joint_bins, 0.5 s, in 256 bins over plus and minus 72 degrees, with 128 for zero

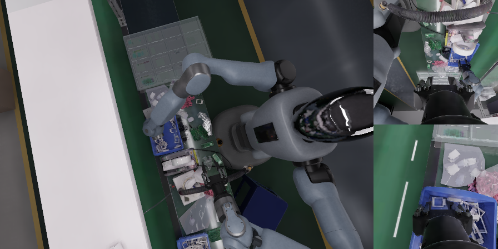R joints -131 -78 54 72 -129 24 47, 570 -252 20, 6 -27 -96, -99 -15 -2, 45. L joints 80 41 -59 -115 90 -16 -52, 358 50 368, 0 -71 -70, 100 0 0, 45. Camera 436 -23 1200, -4 -13 -99, -96 27 0

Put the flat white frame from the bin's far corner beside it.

128 129 130 128 126 129 129 85 128 128 128 128 128 128 128 111
